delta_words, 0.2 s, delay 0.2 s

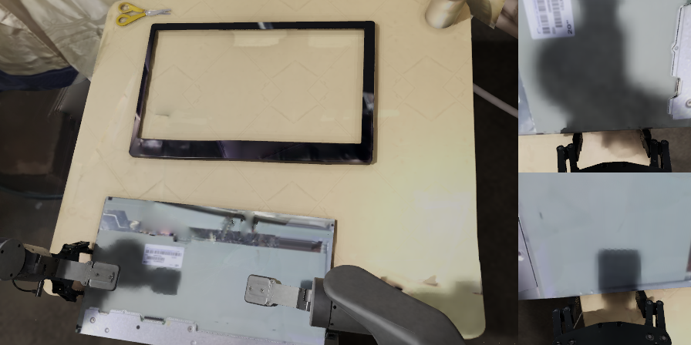R 17 841 14, -5 100 2, 13 -1 99, 70. L -460 841 77, 4 100 0, -13 1 -99, 70. Camera 857, -13 95 30, 99 13 0

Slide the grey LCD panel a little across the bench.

R left 11 up 2 near 7 tipnear 1 tipleft 1 L right 11 up 2 near 10 tipnear 1 cw 1 tipright 2
